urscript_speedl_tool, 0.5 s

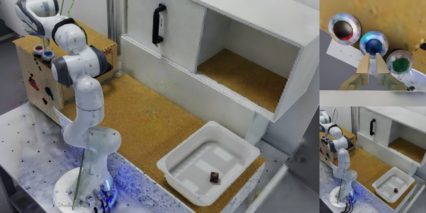R -520 982 1548, -2 100 -1, 98 2 -19, 12. Camera 1266, 4 65 75, 100 -6 0

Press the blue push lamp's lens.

speedl(in_tool([-0.001, 0.027, -0.077, 0.00, 0.01, 0.01]), a=5)
rq_move(0)
